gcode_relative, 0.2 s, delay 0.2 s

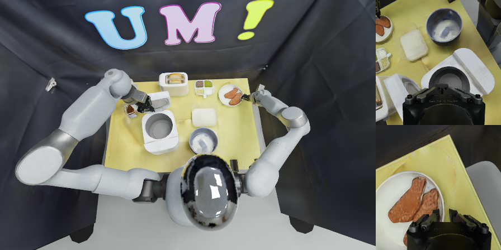R 654 -415 25, 45 12 -89, -30 -91 -27, 20. L 386 223 424, 4 -29 -96, -90 41 -16, 0. Camera 12 42 1250, 33 0 -94, -3 -100 -1

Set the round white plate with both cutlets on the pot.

T1 G91 G1 X0.0 Y0.0 Z0.0 A0.0 B0.0 C0.0 S16.7
